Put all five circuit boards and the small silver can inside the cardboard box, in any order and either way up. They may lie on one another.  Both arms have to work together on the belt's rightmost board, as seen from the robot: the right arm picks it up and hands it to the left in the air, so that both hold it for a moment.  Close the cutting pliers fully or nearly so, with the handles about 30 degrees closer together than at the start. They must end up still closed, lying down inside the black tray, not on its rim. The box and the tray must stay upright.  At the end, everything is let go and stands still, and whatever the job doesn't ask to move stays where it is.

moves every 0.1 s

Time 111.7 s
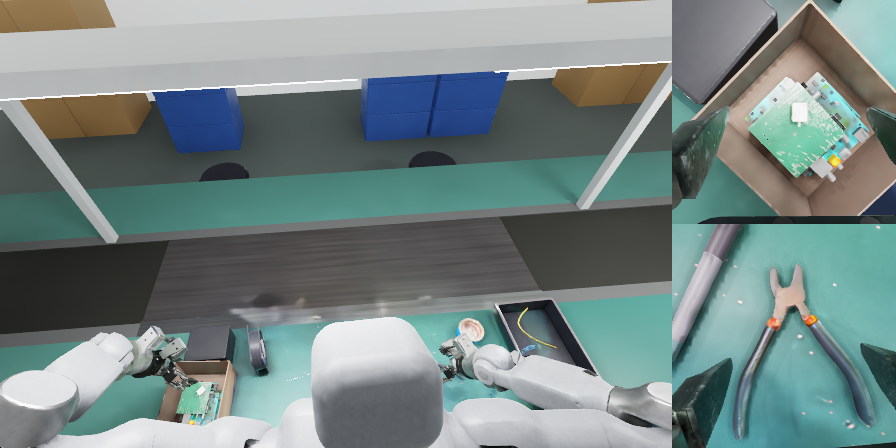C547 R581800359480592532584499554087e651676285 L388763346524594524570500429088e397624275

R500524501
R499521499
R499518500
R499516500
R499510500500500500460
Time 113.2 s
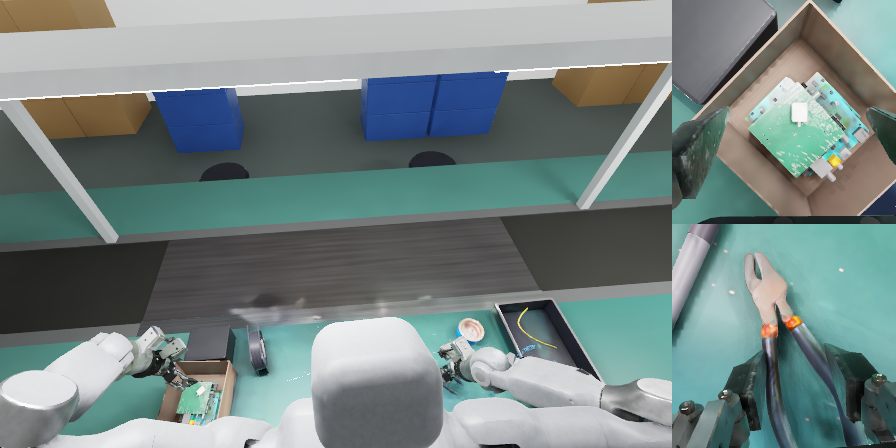C547 R581806358480593530585501553042e651680287 L388763346524594524570500429088e397624275

R500464505
R499477504
R499490505e499492500
R499497502e499495503
hold
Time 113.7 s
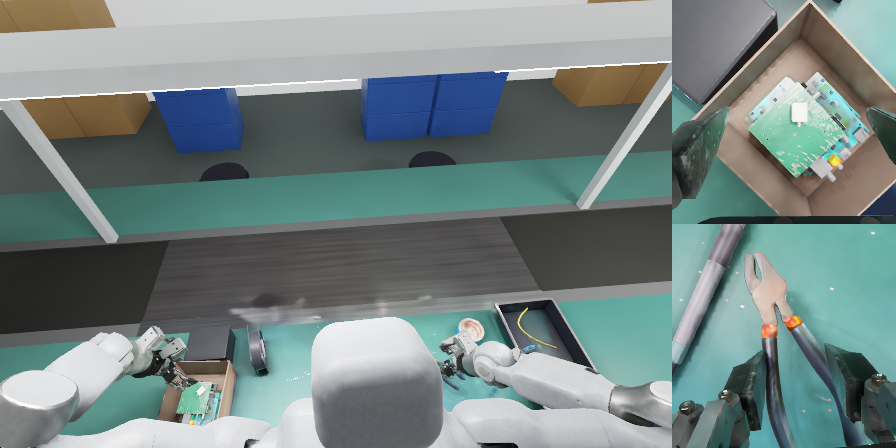C547 R581797359480593531584500554042e650674284 L388763346524594524570500429088e397624275

hold
hold
hold
hold
R515493499
R529486497500498500490
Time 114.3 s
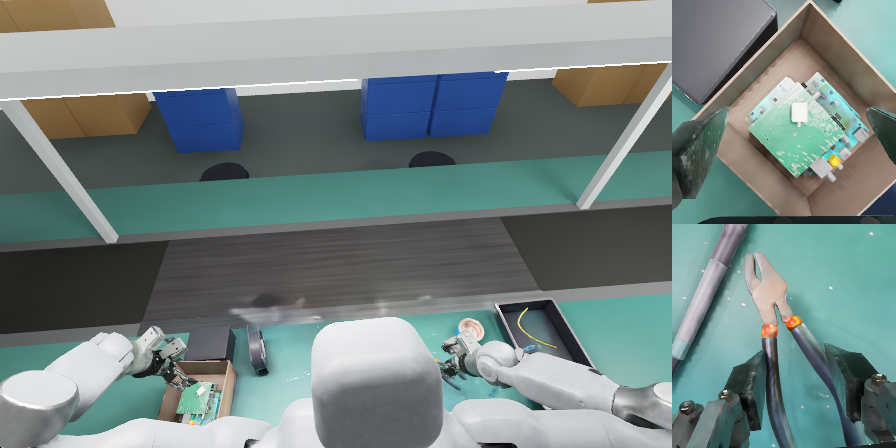C547 R583795358478593531584501555042e649670281 L388763346524594524570500429088e397624275

R551480496501497498490
R562477496501497498490
R571479494500497498490e480450483
R573482494500497498490e481456492
R575488491499497497490
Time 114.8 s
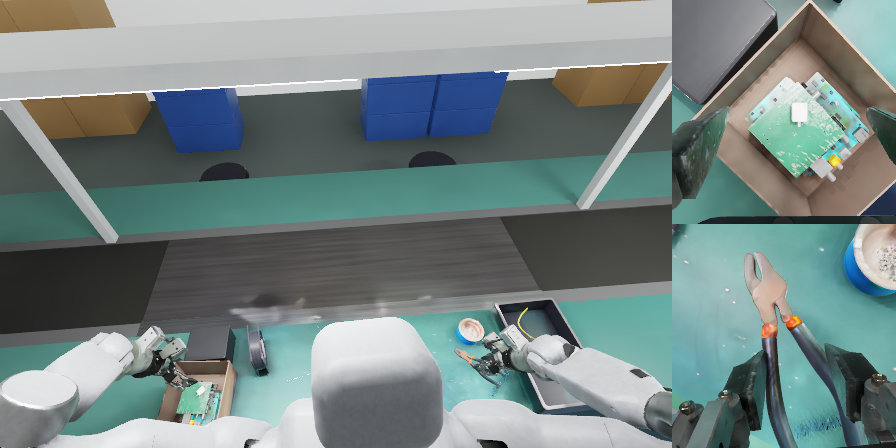C547 R612784357476592530579501562042e642650272 L388763346524594524570500429088e397624275

R574491491499498498490
R574494491500498498490
R576496490500498498490
R575498489499499499490
R575500490499499499490e505505514
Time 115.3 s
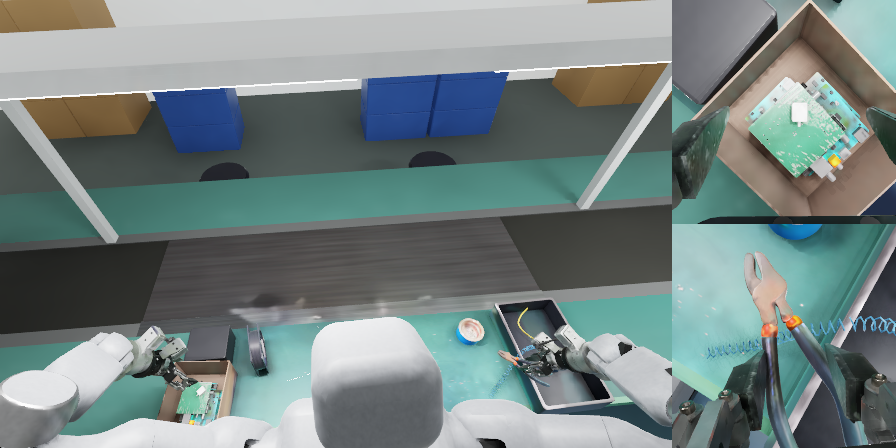C547 R645781354474592529575500566042e641648272 L388763346524594524570500429088e397624275

R574503491499498498490e508511518
R574504490499498498490
R566515492500498499490
R561527491499498499490
R540542492499498499490
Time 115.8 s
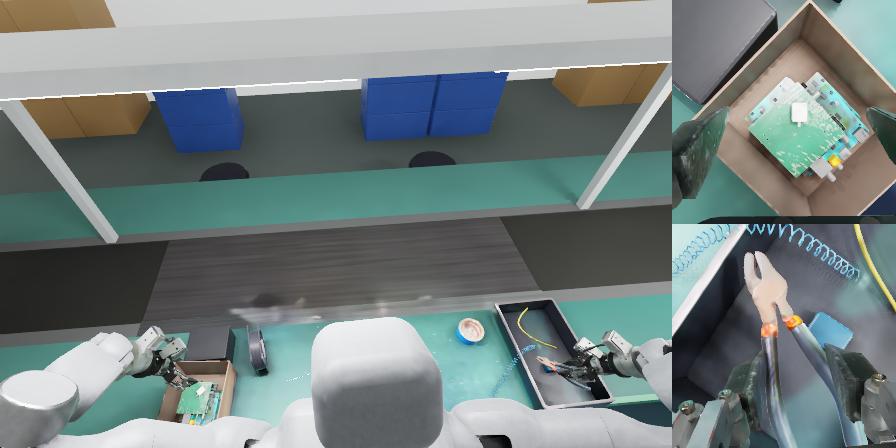C547 R676788351473592528571499571042e647659281 L388763346524594524570500429088e397624275

R526550496499499499490
R510544496
R504535497
R503524498
R502520497
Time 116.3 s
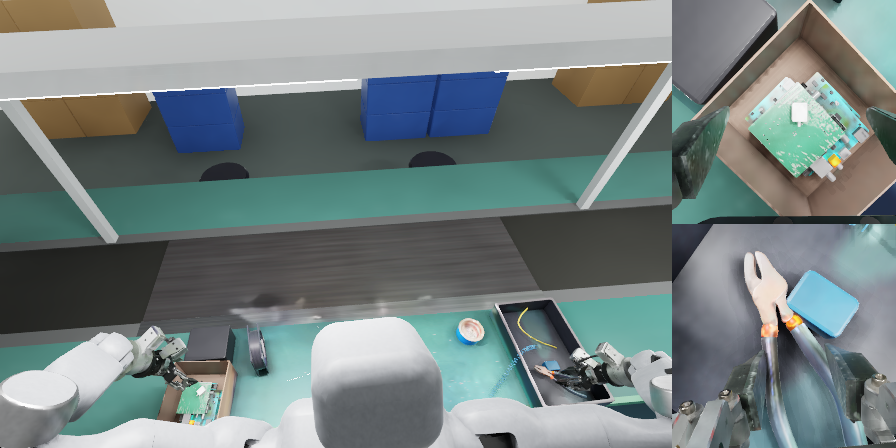C547 R680805351473592527570500571042e650673287 L388763346524594524570500429088e397624275

R502511497
R502504497
R502501498
R502500498
R502500498
R502500498
R502500498
hold
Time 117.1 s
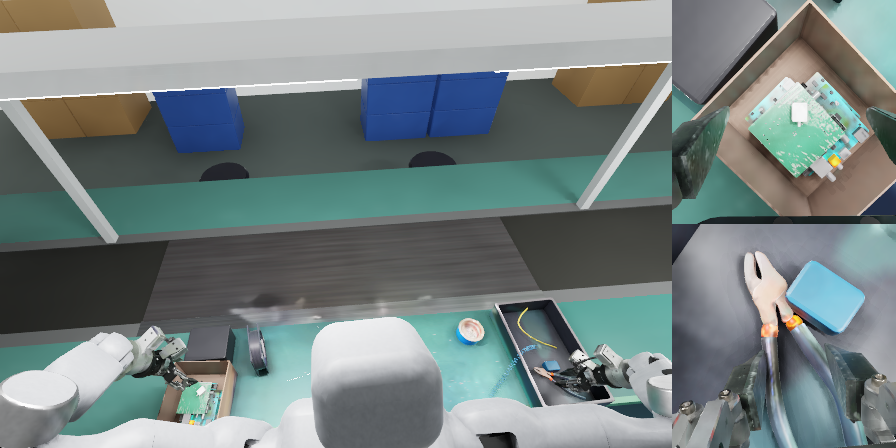C547 R680807351473593527570500571042e650674288 L388763346524594524570500429088e397624275

hold
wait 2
R500500500500499500514
R500499500500499500512
R499498501501500500510
R499498501
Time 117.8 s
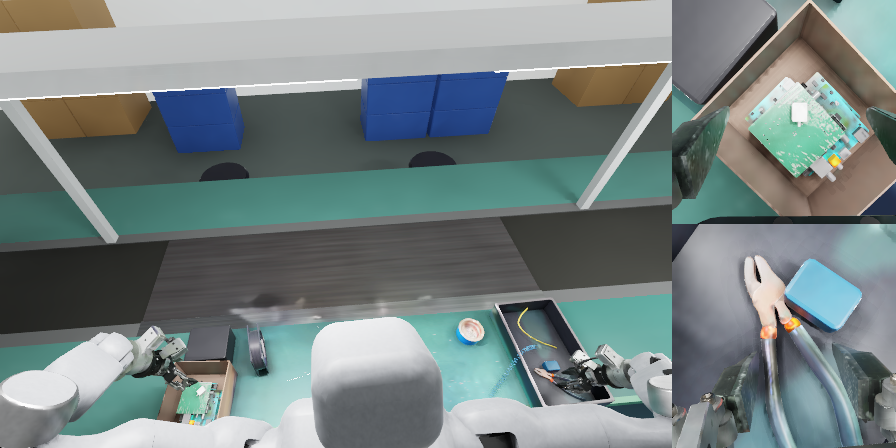C547 R680807351474593527570499571052e650673287 L388763346524594524570500429088e397624275

R499487500
R498476500
R499458504
R498446508
R499441511501500500536
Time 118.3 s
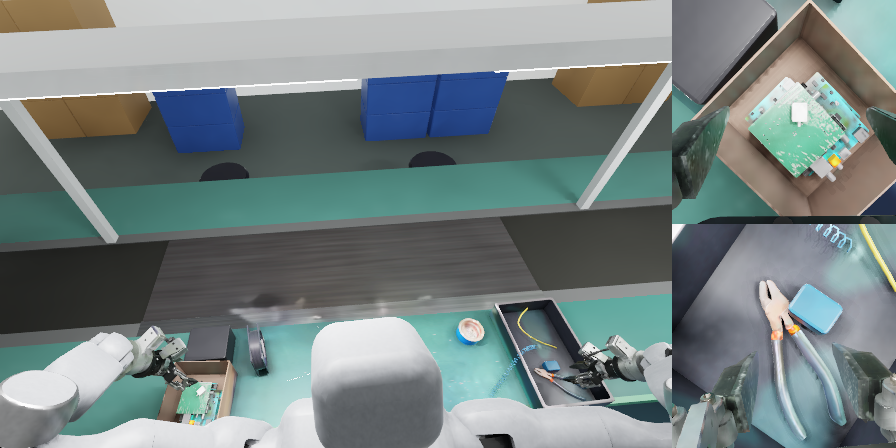C547 R680790350474593526570500571056e648664283 L388763346524594524570500429088e397624275

R499443513501500500536
R498457513501499500527
R499469510501499500509e494484499
R498485505e497490502
R499495501
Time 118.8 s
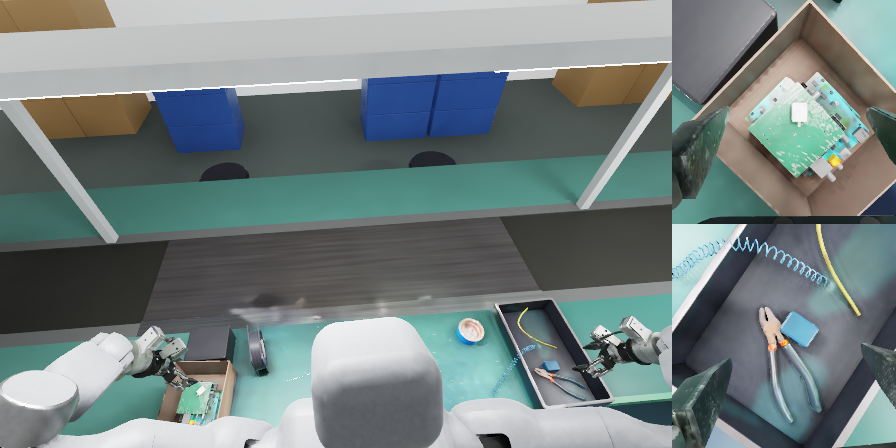C547 R681773354474593527570499571087e645655280 L388763346524594524570500429088e397624275

R497501500
R498501501
R498501501
hold
hold
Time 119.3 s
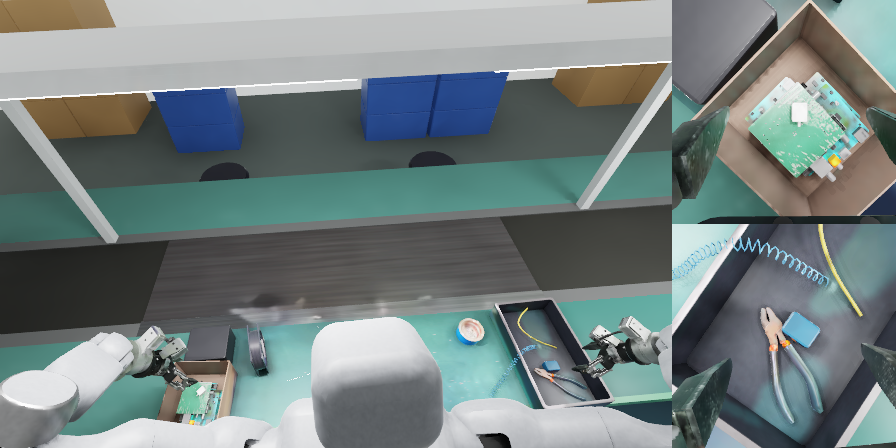C547 R680773354474593526570500571087e645655280 L388763346524594524570500429088e397624275

hold
hold
hold
hold
hold
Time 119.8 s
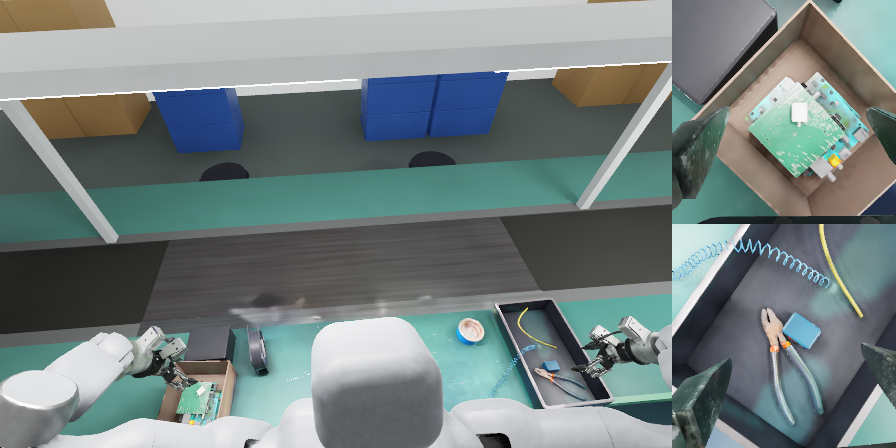C547 R680774354473593526570500572087e645655280 L388763346524594524570500429088e397624275

hold
hold
hold
hold
hold
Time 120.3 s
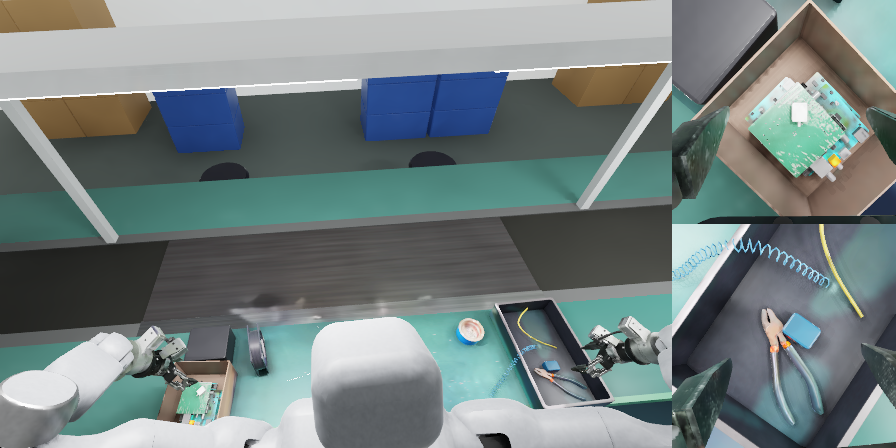C547 R680774354473593526570500572087e645655280 L388763346524594524570500429088e397624275

done
